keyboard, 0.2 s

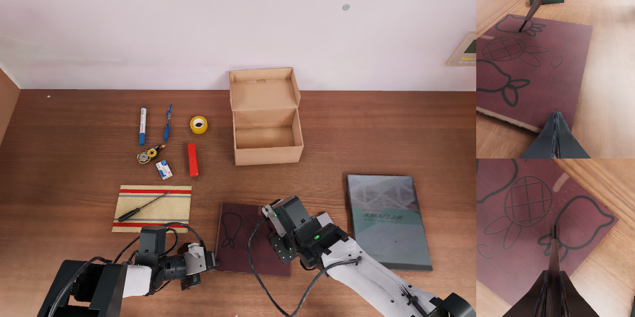R 96 856 219, -20 93 30, 83 0 56, 11. L -74 901 165, 85 50 17, 20 0 -98, 0. Camera 921, -2 89 46, 100 2 0

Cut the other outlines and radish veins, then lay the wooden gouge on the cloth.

R> d1 w11 e1 x11
